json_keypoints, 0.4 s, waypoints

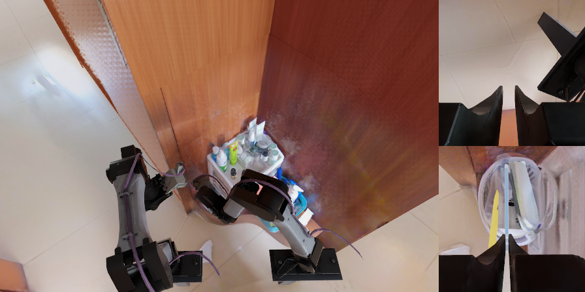R 271 96 141, 65 32 -69, 58 -79 18, 3. L 158 271 382, 10 -23 -97, -89 -46 2, 13. Camera -146 43 1160, 57 1 -82, -1 -100 -2
{"right": {"points": [193.5, 56.9, 223.5, 264.7, 105.1, 138.9, 278.2, 86.6, 143.0]}, "left": {"points": [145.9, 298.2, 498.6, 143.2, 263.0, 382.7, 172.6, 278.2, 382.1]}}

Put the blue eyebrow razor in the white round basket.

{"right": {"points": [195.8, 54.8, 208.0, 267.7, 101.9, 123.7, 279.5, 86.2, 127.4]}, "left": {"points": [145.9, 298.2, 498.6, 143.5, 263.2, 382.7, 172.3, 278.0, 382.2]}}
